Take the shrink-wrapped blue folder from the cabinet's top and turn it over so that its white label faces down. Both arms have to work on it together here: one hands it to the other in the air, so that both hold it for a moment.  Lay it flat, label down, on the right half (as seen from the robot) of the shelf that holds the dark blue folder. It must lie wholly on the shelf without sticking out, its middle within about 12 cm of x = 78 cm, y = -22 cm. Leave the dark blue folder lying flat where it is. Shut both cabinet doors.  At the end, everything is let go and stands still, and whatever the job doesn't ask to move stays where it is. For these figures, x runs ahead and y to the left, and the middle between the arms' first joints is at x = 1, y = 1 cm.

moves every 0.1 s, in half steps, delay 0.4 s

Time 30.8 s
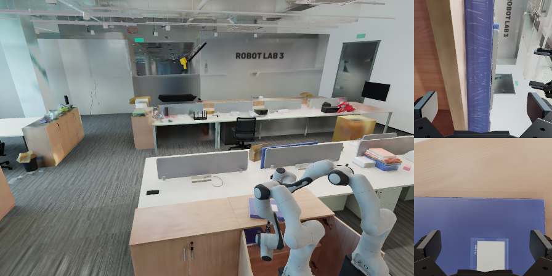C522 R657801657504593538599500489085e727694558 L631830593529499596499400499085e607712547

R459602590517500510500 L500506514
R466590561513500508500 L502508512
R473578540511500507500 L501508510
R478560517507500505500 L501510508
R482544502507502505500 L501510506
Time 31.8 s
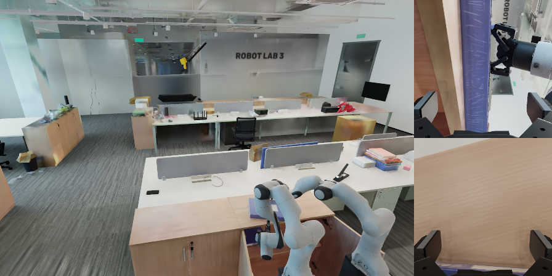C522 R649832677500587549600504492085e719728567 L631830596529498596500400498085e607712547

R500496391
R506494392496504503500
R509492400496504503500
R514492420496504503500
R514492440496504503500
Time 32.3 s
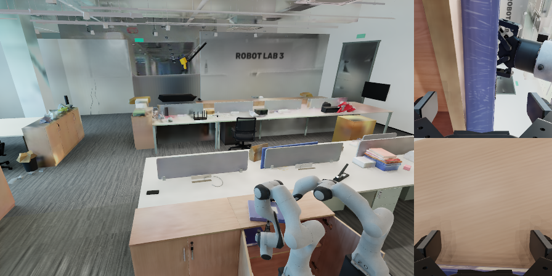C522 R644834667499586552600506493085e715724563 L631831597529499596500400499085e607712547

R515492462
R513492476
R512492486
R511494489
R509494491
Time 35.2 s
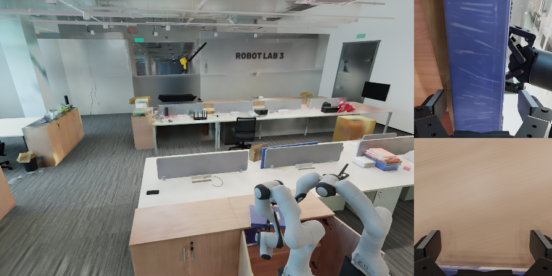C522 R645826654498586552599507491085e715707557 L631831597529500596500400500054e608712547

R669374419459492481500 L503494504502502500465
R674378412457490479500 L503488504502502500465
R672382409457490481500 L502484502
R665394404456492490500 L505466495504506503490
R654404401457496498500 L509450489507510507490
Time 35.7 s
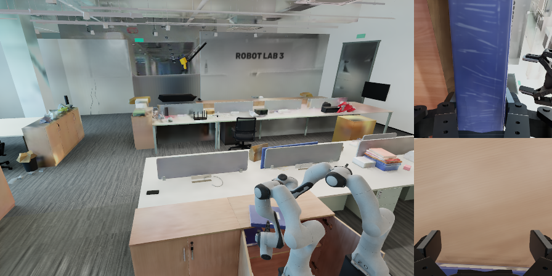C522 R666803654507591540600496493085e729688554 L631831596530501596500400501035e608711547

R641428391457504514500 L519426475510518515490
R630446384457512526500 L525410462513524524490
R614470374460522546500 L539398446519530534490
R605486365461530558500 L550392435524536541490
R599498362463538568500 L559394428528540547490
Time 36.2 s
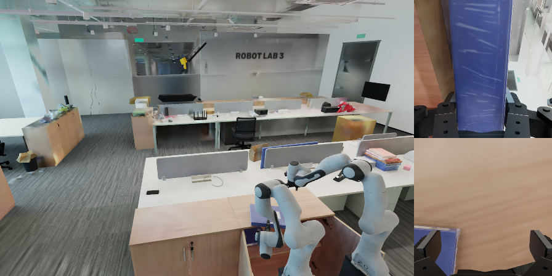C522 R697783642514597518599487496085e746670541 L632827596534500594502400499035e609707545

R594502360465542571500 L565398425533542550490
R589504363467544573500 L563414427537544550490
R585502366467544573500 L561430429541544549490
R570502376463544571500 L556452434545542549490
R555504384461544570500 L552468437548542546490
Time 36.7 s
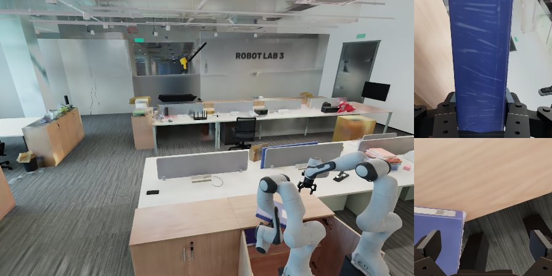C522 R717780623480598493595517474085e757661528 L641809586556497583522404482035e615693540

R531512399455544569500 L546484439550540544490
R513518412448542567500 L543494442552540542490
R494528426442538566500 L538502449556540541490
R484542440438536565500 L532506455560540539490
R479552450432536565500 L526508464563540534490
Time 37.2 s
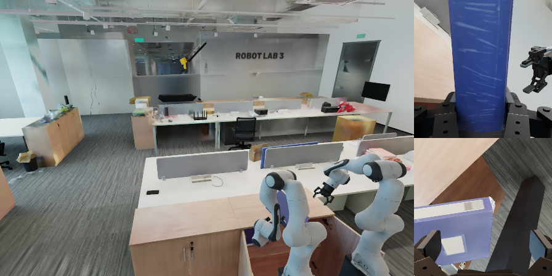C522 R734784597436574479566539436085e765660523 L653798573580496560538425445035e620683534

R478558456428536566500 L522510469565538532490
R473556463431536562500 L517514474566536528490
R470552472437534559500 L515518474566534526490
R455546480448530549500 L513518478559530520490
R444538485459528542500 L512520480552528515490
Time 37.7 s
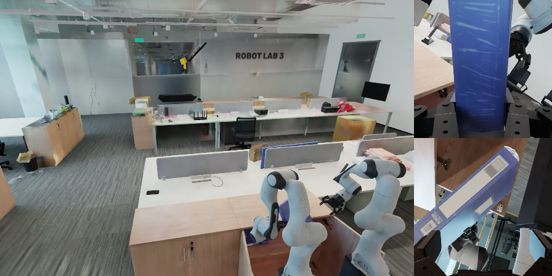C522 R734789581413540471541526413085e772665534 L660797565592498540535456417035e622682533

R435526497474522530500 L510520485540522511490
R430516503485518520500 L506518487531516508490
R437504512496514515500 L503518492519510504490
R446498515501512510500 L501516492512508500490
R462496519503512506500 L499516494508506499490
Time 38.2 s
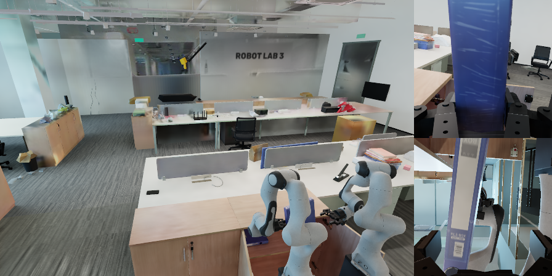C522 R728799570403506476524501403085e780678553 L662798562597500523523491403035e624682534

R475496522505512505500 L499516494506504499490
R481498523504512503500 L499516494506504499490
R485498522504512503500 L499516494
R485498522504512503500 L497514496
R485498522504512503500 L496510499
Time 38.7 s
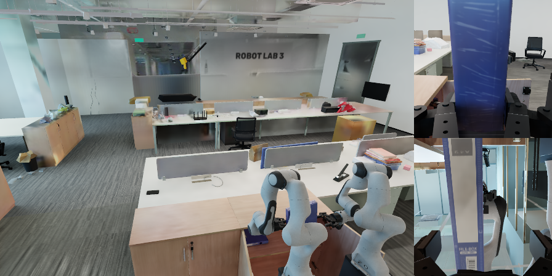C522 R721800568403501476524497403085e780683558 L663798561598501519519499402035e624682535

R486500518506510503500 L494504501
R491500511506508503500 L494498501
R497502504504504501500 L496492503
L500490502
L502490502
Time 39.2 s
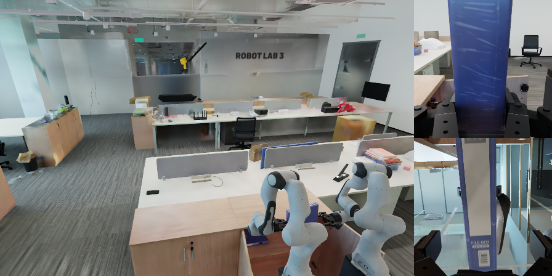C522 R719800570402500480520498402085e780683558 L663801560598501517517500402035e624684536

L502492500
L502494500
L502496500
L502496500
L502496500
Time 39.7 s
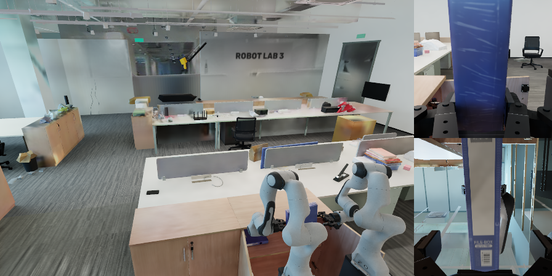C522 R719800571402500481519500402085e779683558 L663801560598500518518500402035e623685536

L502496500
L502496500
L502496500
L502496500
L502496500
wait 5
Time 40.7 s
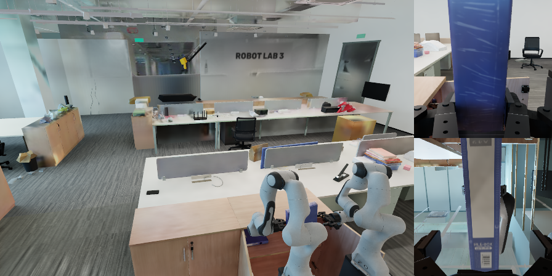C522 R719800571402500482518499402085e780683558 L663800561598500518518501402035e623685536

hold
hold
hold
hold
R492500501
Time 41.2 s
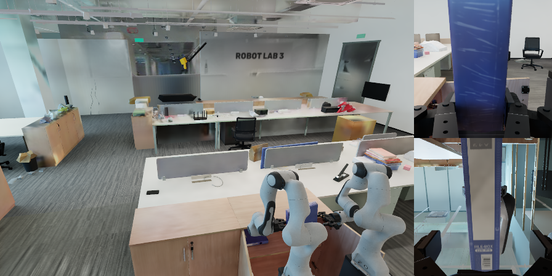C522 R719800571402500482518499402085e780683558 L663800560598500518518501402035e623684536

R486500500
R469502496500500502500
R453506494
R438508490
R429510485498500502500
R435510482
R445510483
R462508487500500500460
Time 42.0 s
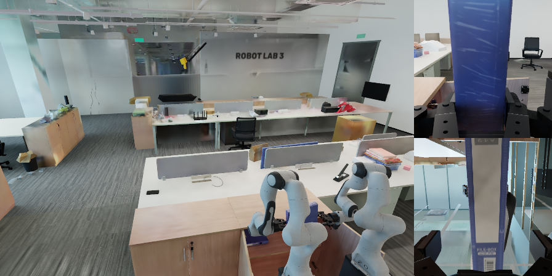C522 R714800571402499482518500402085e779683559 L663800560598500518518500402035e623684536

R477506491500502498460
R489504493500502498460
R493504495500502498460
R495504495500502498460
R495504495500502498460
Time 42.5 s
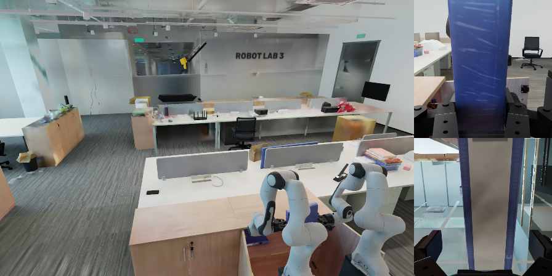C522 R705801569402496481519500402068e776685561 L663800560598500518518500402035e623684536

R496502497500502498467 L504500497500500498467
R496502497500502498467 L504500497500500498467
R496502497500502498467 L504500497500500498467
R496502497 L504500497
R496502499 L504500497
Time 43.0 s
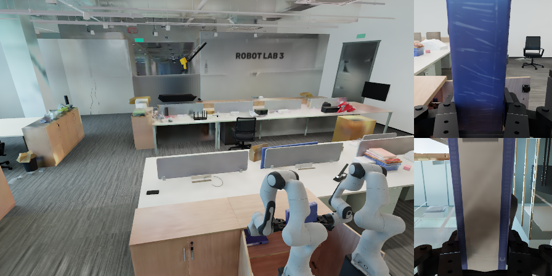C522 R704801569402497481519500402033e776685561 L662800561598500519519500402033e623684536

R496500499 L504500497
R496500499 L504498497
R496498499 L504498499
R496498499 L504498499
R496498499 L504498499
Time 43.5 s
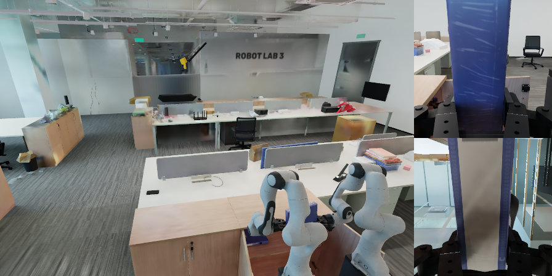C522 R704801569402497482518500402033e775685561 L662800561598501518518500402033e623684536

R496498499 L504498499
R496498499 L504498499500500498527
R496498499 L504498499500500498527
R496498499 L504498499500500498527
R498496498500498500465 L502502500500500500519
R502490500500498502466 L494508503501500504508
R506490503500500502466 L488508504
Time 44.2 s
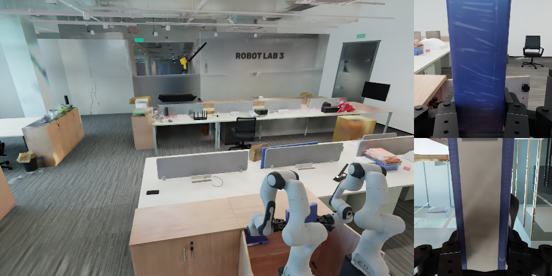C522 R704802569402497483517500402035e775685561 L663800560598500518518500402041e623684536

R506490503 L488510504
R506490503 L488508504
R506490503 L490508503
R506490503 L493506505
R504490501 L495504505
R504492499 L496502503
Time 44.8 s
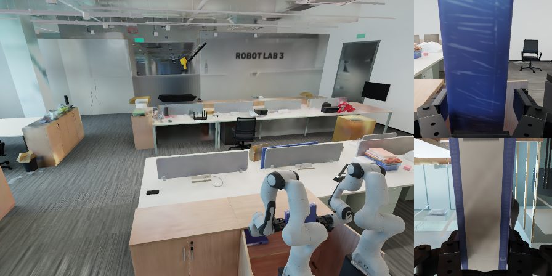C522 R703802568402498482518499402034e774685561 L664799560598499518518499402060e624684536

R506496497 L488500500500500500525
R507500495 L479500495500500498525
R513514494504496497490 L454502488500500500523
R521526491505496495490 L431502481500500502511
R520564487519498487490 L397508471499498508500
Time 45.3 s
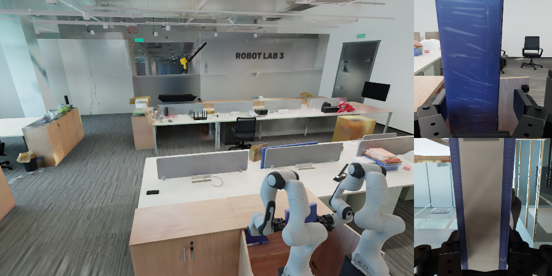C522 R704801569401498483517500401034e775685561 L663800561598501518518500402062e623684536

R518602482532502482490 L372512464498496514500
R505650473547504472490 L353520457495494525500
R489684465558508466490 L346526452495494535500
R478708475563516461490 L344530448494494543500
R471718482567518457490 L348528448492494549500
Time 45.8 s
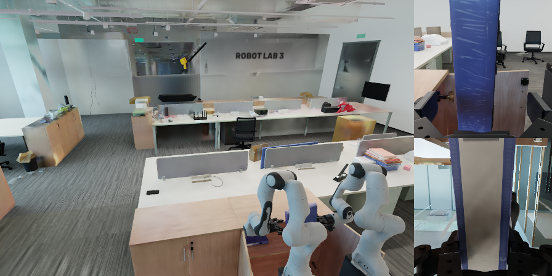C522 R706806569401504484516507402034e775686562 L650801558598506519519501402085e619683534

R481718507567524455490 L350528449494492549500
R494714531566530453490 L352528449494492547500
R508710563566536453490 L356534446497490541460
R519708582564540451490 L357542444499490534460
R531704595558542454490 L359554442502492528460
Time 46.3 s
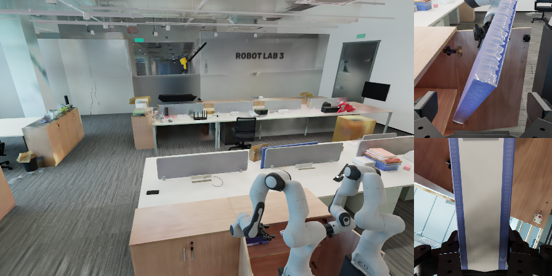C522 R705836568405532504512545411034e773698570 L618809548591534524524503403085e612681528

R536696602553542457490 L359564438503492524460
R545686613546542464490 L362576434503494520460
R554680620540542466490 L364584431502496518460
R561670623535540471490 L381582441502498514473
R565664623531538472490 L399576453502498512487
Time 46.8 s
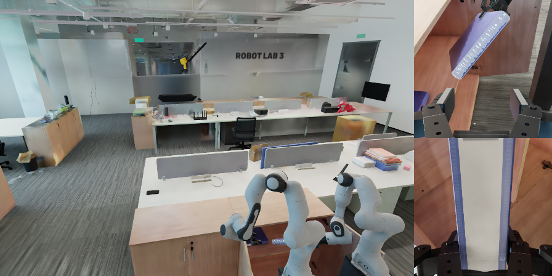C522 R710866586425547546508576435034e772721579 L590816540576556532532510406041e606680522

R563652613525532476490 L428562471501498506500
R560642603521528479490 L452550486501498504500
R556630589516522482490e499634474 L476536499
R555622577512518484490e504626469 L491526507
R546612560508516487490 L499520510e483514494
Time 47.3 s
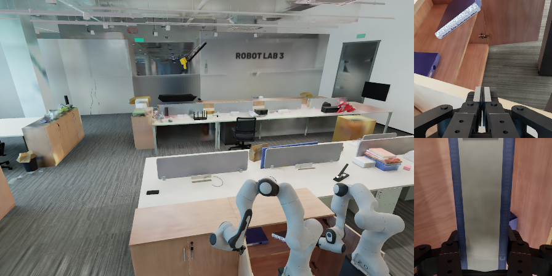C522 R722889613450543575505588453034e772744580 L567826527568564536534515407001e595688522

R541604549505514489490 L504518512e485510492
R526592529501510492490 L503516508
R510582515499506492490 L500510502
R500570500495504495490e503566473 L498506498
R495562493496504497490e505556477
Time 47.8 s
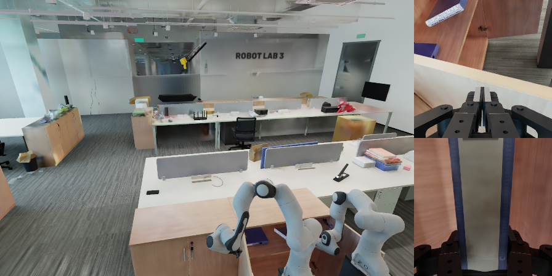C522 R733903632462537585506592462034e772761577 L564830527567565536534515407001e591692522

R494552487496502497490
R495546480
R495544474495500495521
R492542473495498495521 Le497494490
R492540473495498495521 Le497494490
